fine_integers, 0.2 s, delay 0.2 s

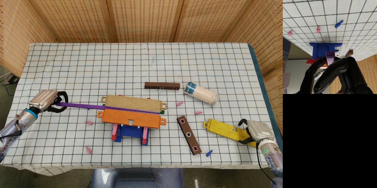R 328 -492 51, 3 51 -86, 96 -25 -12, 73, tips -27 88 124, -39 147 137, -40 85 90, -52 87 72, -66 87 59. L 434 312 145, -4 -73 -68, 100 -6 1, 15, tips 14 98 105, 39 114 134, 33 85 81, 45 87 64, 61 89 53. Camera 204 -32 850, 37 1 -93, 1 -100 -1
32798,-49196,5079,-21511,-16091,-4753,7288,-2719,8785,12423,-3864,14685,13717,-4028,8517,8964,-5160,8654,7229,-6600,8703,5919,43405,31193,14466,17973,16740,-7746,1532,1376,9784,10488,3889,11423,13404,3307,8505,8148,4458,8680,6405,6057,8856,5328

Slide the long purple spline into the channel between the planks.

32828,-49198,5103,-21512,-16089,-4749,7750,-2693,8870,12343,-3871,14648,13720,-4028,8517,8963,-5163,8654,7233,-6599,8703,5919,43480,31043,14369,17991,16755,-7848,0,1400,9763,10557,3886,11397,13394,3307,8505,8148,4454,8681,6400,6057,8856,5328
